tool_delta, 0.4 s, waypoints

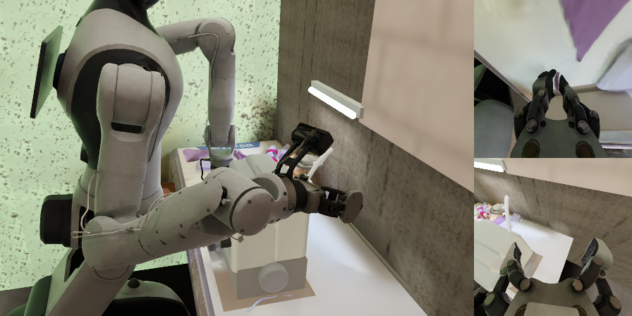R 187 360 644, 77 26 59, 61 -1 -79, 121. L -50 694 1168, 0 100 -4, 100 0 -3, 6. Camera 713, 0 41 91, 100 0 0

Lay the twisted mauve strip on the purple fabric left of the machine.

L553491484500501494494
